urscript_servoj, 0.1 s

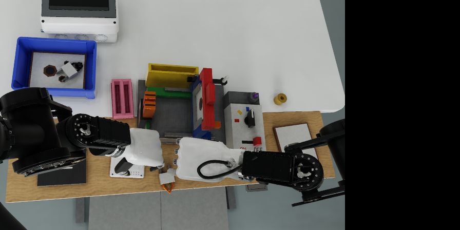R joints 68 -15 -5 111 -106 21 -24, 222 55 136, -42 -3 -91, -9 100 0, 46, tips -114 108 152, -126 175 164, -106 114 121, -122 112 104, -143 110 95. L joints -79 31 43 -90 107 20 -17, 231 156 66, -53 2 -85, 17 -98 -13, 49, tips 47 104 187, 50 186 197, 52 125 145, 71 129 131, 93 133 126. Camera 153 203 774, 29 -17 -94, -4 -98 17
servoj([1.1936, -0.2600, -0.0792, 1.9371, -1.8434, 0.3623, -0.4201]) # right
rq_move(128) # right
set_thumb([-0.114, 0.108, 0.152]) # right
set_index([-0.126, 0.175, 0.164]) # right
set_middle([-0.106, 0.114, 0.121]) # right
set_ring([-0.122, 0.112, 0.104]) # right
set_little([-0.143, 0.110, 0.095]) # right
servoj([-1.3709, 0.5434, 0.7567, -1.5622, 1.8638, 0.3562, -0.2900]) # left
rq_move(125) # left
set_thumb([0.047, 0.104, 0.187]) # left
set_index([0.050, 0.186, 0.197]) # left
set_middle([0.052, 0.125, 0.145]) # left
set_ring([0.071, 0.129, 0.131]) # left
set_little([0.093, 0.133, 0.126]) # left

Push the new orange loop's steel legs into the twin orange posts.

servoj([1.2014, -0.3937, -0.0407, 2.0555, -1.8165, 0.3560, -0.4667]) # right
rq_move(109) # right
set_thumb([-0.114, 0.109, 0.152]) # right
set_index([-0.126, 0.174, 0.164]) # right
servoj([-1.3328, 0.4935, 0.6965, -1.5797, 1.8784, 0.3008, -0.2435]) # left
rq_move(112) # left
set_thumb([0.047, 0.105, 0.187]) # left
